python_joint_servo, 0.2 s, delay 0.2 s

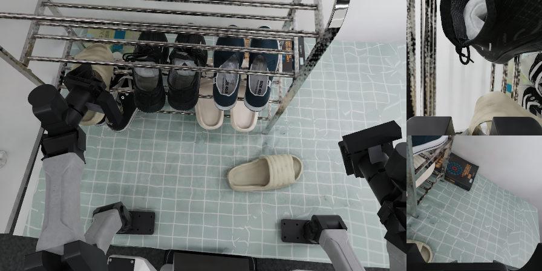R joints 3 44 67 -59 4 -27, 204 -323 282, 81 -3 -59, 26 -88 40, 49. L joints 18 65 50 0 33 93, 393 373 293, 94 -26 -22, -24 -4 -97, 9. Camera 23 48 915, 30 1 -96, 5 -100 0
right.servo_j([0.050, 0.762, 1.171, -1.037, 0.066, -0.473])
right.gripper.move(0.049)
left.servo_j([0.311, 1.142, 0.872, 0.008, 0.571, 1.620])
left.gripper.move(0.009)

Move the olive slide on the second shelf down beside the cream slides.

left.servo_j([0.312, 1.124, 0.881, -0.003, 0.577, 1.640])
left.gripper.move(0.000)
